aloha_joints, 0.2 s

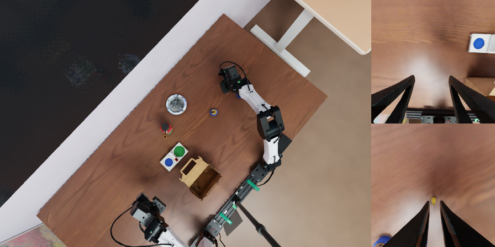R joints -23 129 94 -35 -1 0, 463 -452 38, 32 -14 -94, -40 -92 0, 21. L joints 5 89 78 -64 1 6, 328 284 183, 25 1 -97, -1 -100 -1, 62. Camera 358 -5 1345, 10 -9 -99, -75 -66 -1
[0.093, 1.555, 1.363, -1.123, 0.021, 0.112, 0.65, -0.396, 2.245, 1.639, -0.614, -0.014, 0.004, 0.22]

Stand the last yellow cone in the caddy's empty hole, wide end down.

[0.093, 1.555, 1.363, -1.123, 0.021, 0.112, 0.64, -0.392, 2.273, 1.627, -0.615, -0.012, 0.006, 0.04]
